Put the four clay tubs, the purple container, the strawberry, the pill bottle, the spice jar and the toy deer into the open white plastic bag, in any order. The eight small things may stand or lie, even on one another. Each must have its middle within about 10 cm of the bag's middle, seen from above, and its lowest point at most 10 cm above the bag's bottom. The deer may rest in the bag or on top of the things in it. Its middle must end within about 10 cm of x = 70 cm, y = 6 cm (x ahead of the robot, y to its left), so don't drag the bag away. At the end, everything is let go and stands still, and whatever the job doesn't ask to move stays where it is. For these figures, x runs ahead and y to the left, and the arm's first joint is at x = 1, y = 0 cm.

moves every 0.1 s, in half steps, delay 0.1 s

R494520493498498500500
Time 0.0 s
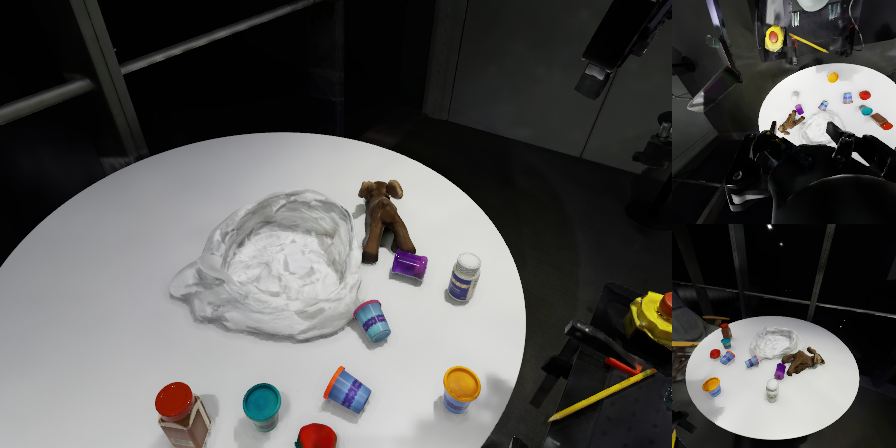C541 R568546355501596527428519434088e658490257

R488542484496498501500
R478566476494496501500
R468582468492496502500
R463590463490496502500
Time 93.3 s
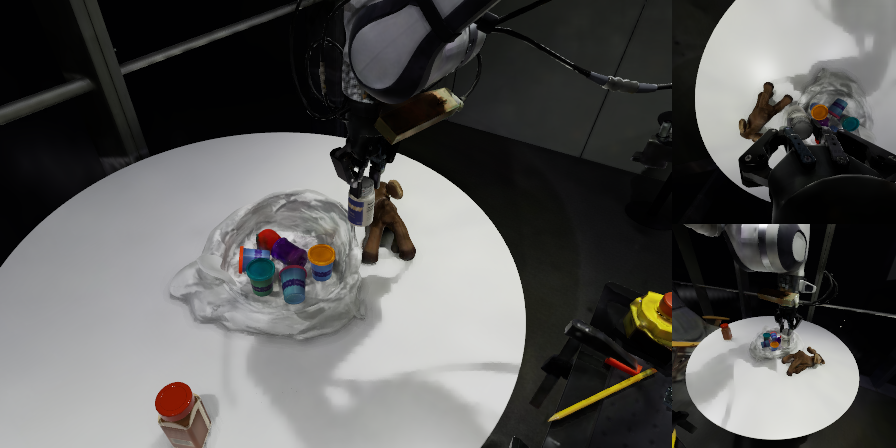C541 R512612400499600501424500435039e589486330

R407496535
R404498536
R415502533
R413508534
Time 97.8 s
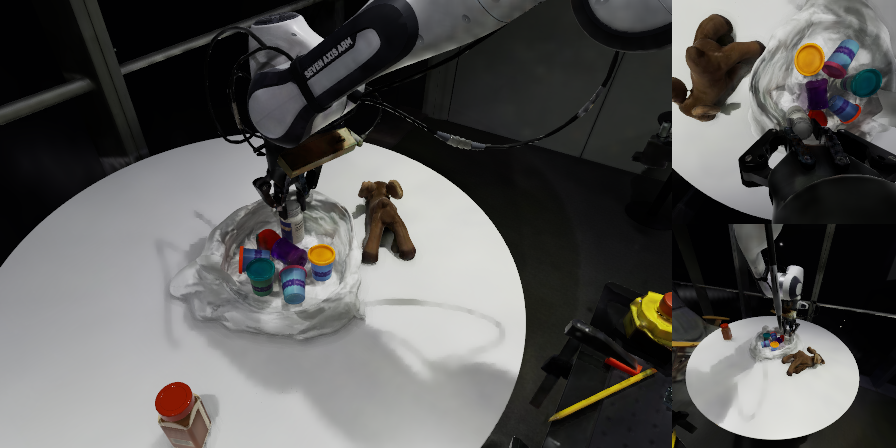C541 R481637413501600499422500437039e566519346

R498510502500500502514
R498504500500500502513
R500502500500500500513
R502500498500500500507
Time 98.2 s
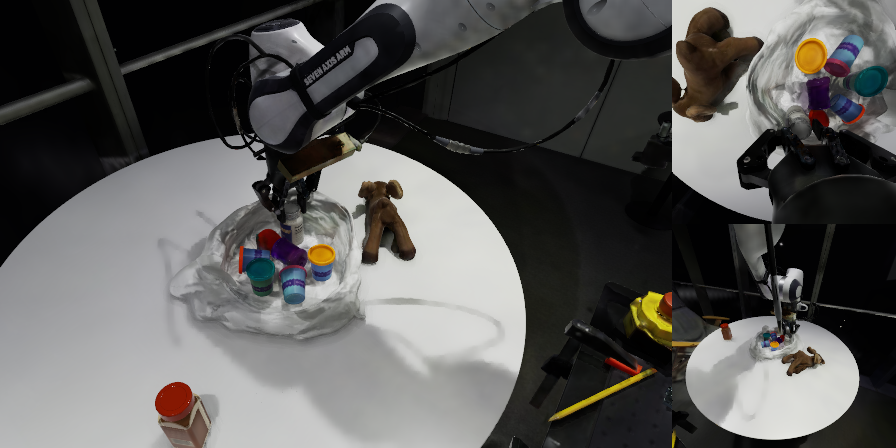C541 R480638413500600500422500437053e566521346

R502476498
R501452496
R494420466
R491394434498498498500
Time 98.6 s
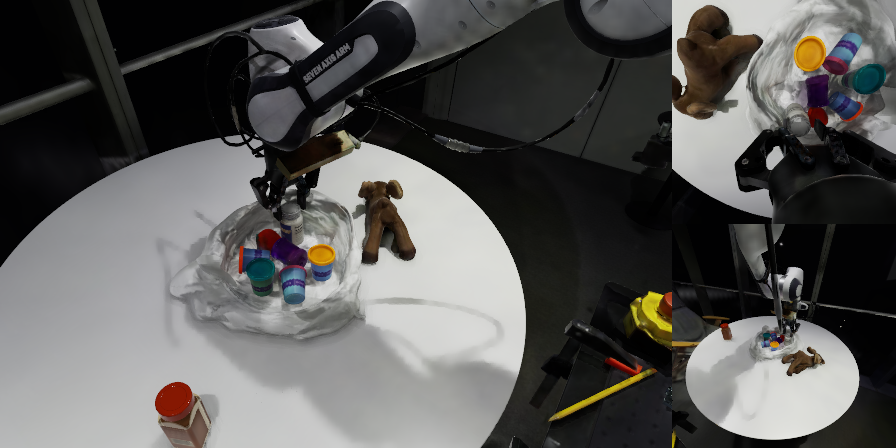C541 R478634414499600501422500437052e566519345

R491400406497496497506
R497418386495494495506
R504440380494494493505
R515464404492496494500
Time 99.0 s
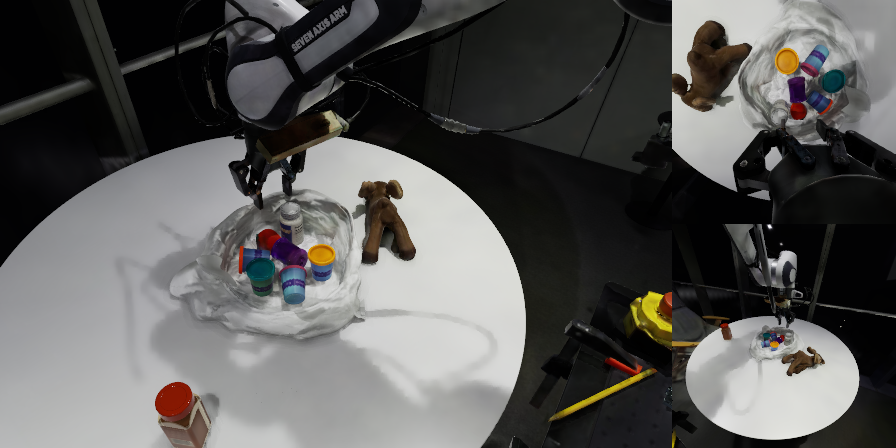C541 R473623405497600502423500436059e566512340

R518474408494496493506
R516478406495496495506
R512476397495494495500
R511478411495496497500
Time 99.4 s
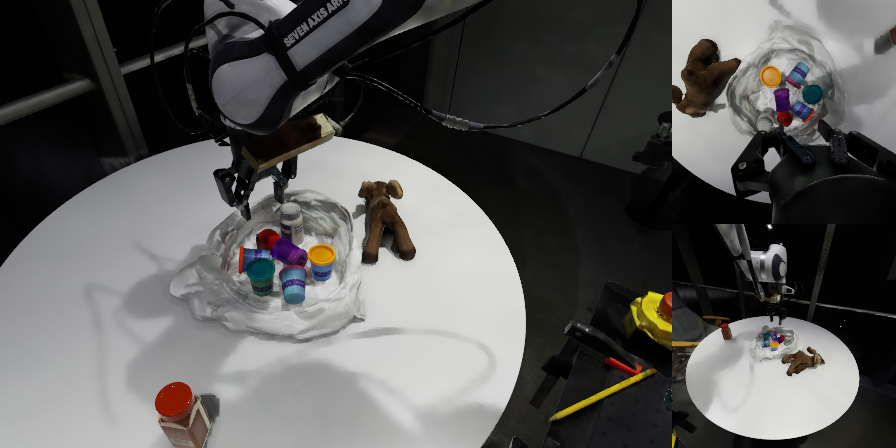C541 R470619393499600501425500434065e566507336

R508478410497496497505
R506478406497494497505
R504480399498494498500
R505482415
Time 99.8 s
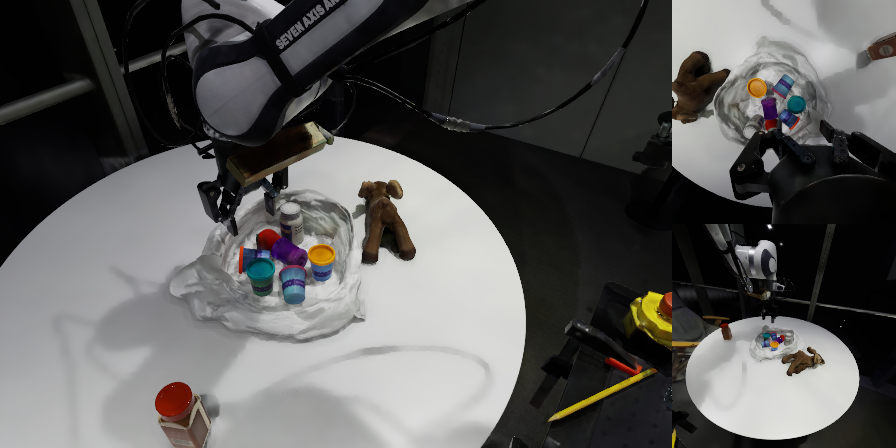C541 R467617380499600500427500432070e566503331

R505482415500496498506
R505480413500494498506
R501480403500494498500
R504482419
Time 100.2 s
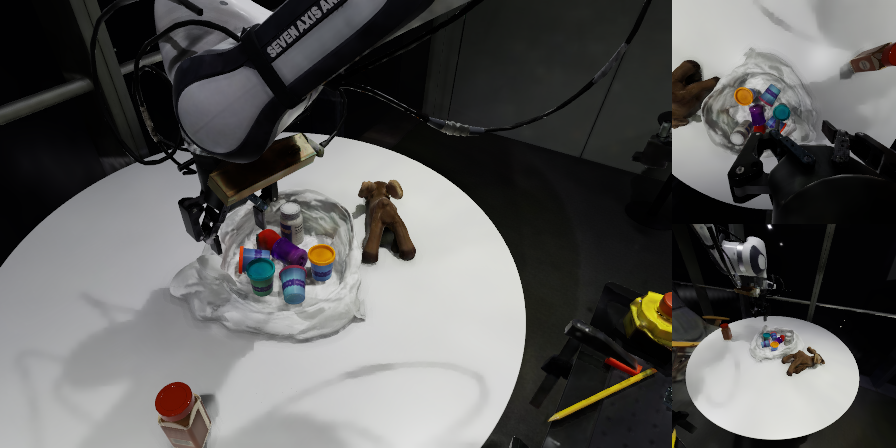C541 R464616370500600500428500431076e566501327

R503482415500496500500
R503482413498494500500
R501482403498494500500
R505484423
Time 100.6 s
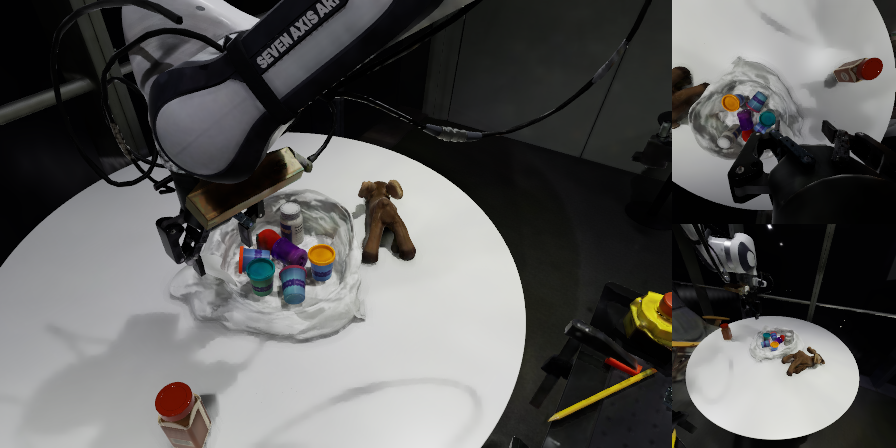C541 R461614356499600500430499429076e566499323

R505484421500496498500
R502482418500494498500
R502482416
R501482405500494498500
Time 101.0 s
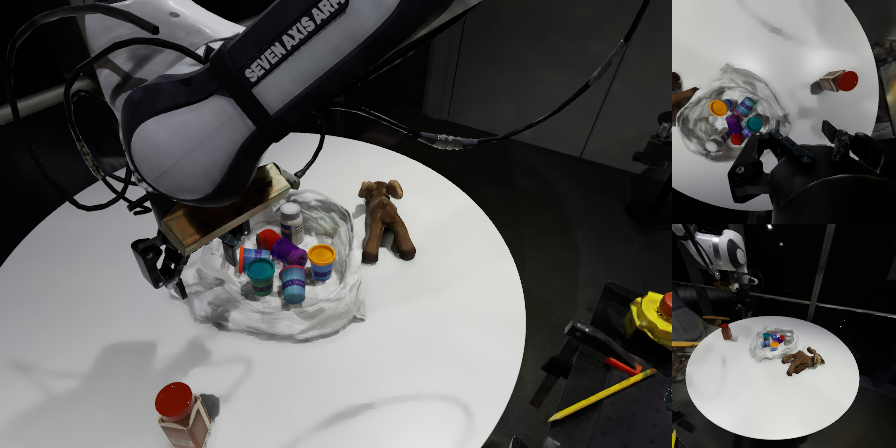C541 R457612345499600500431499427076e565498319

R502482401500494498500
R508484416499494496500
R505486415499494496500
R505486415499494496500
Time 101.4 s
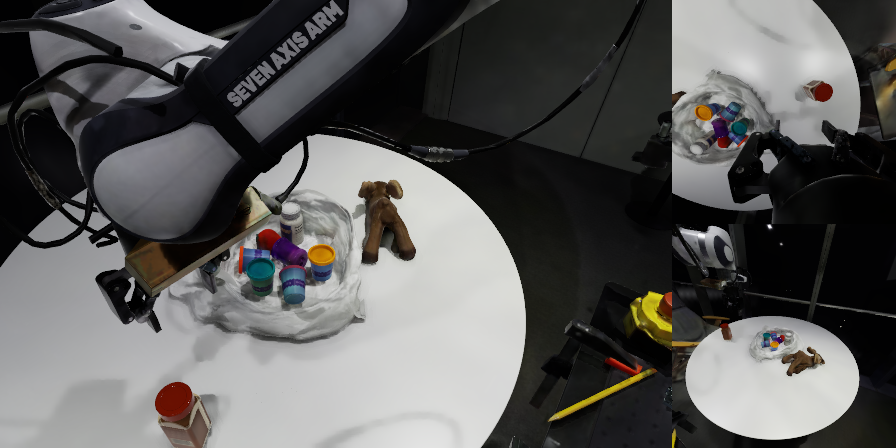C541 R453611332498600500433499425076e564498315

R512488434
R509494432499496496500
R508498435499496496500
R511498448
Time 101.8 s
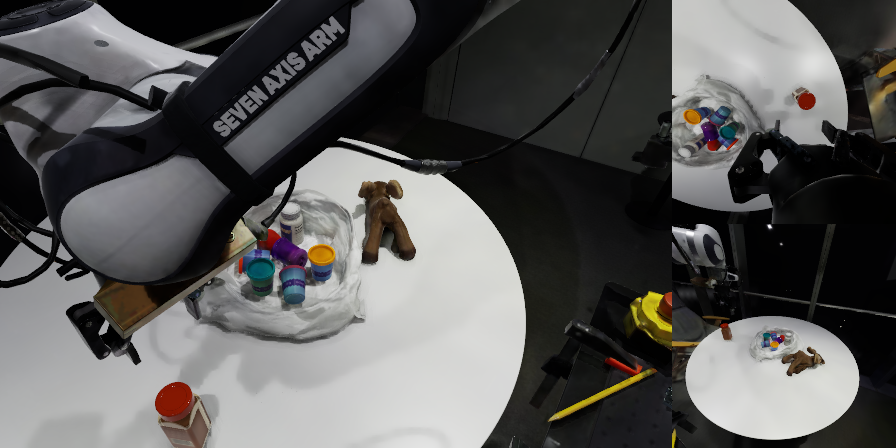C541 R452611324498600500435499424076e563498313

R510512453
R509522459
R511526467
R511532477
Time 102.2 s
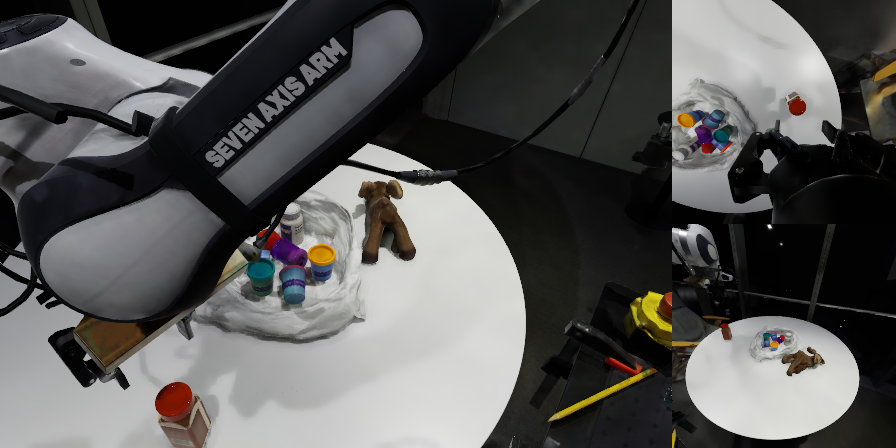C541 R451612317499600500435499424076e562498311

R509532486
R508530492
R506526492
R507522494
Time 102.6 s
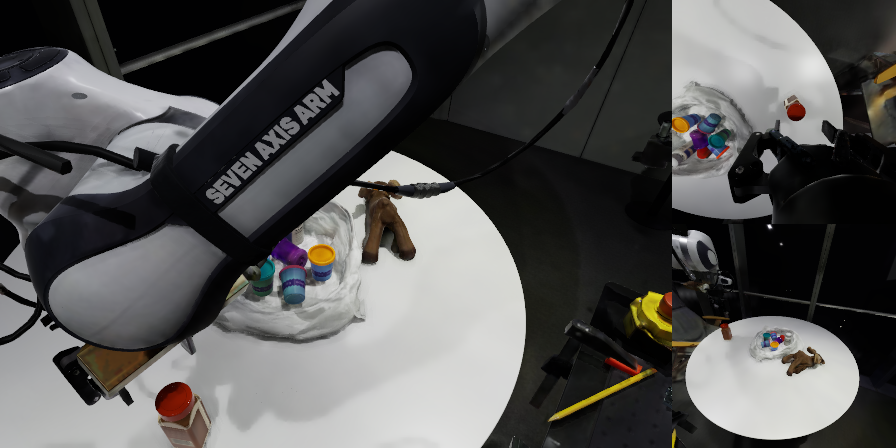C541 R451617316500600500435500424076e560500311

R507520494
R507520494
R507518494
R509514496
